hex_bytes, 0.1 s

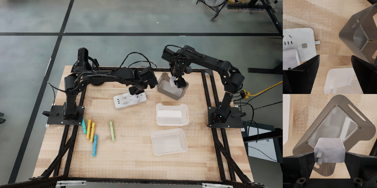R 216 783 465, 4 100 -2, -20 3 98, 50. L 46 804 412, 43 88 18, 86 -46 20, 55. Camera 923, 1 90 43, 100 -1 0

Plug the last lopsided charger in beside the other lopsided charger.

800800800800800800E5E80A84780473B81380C502
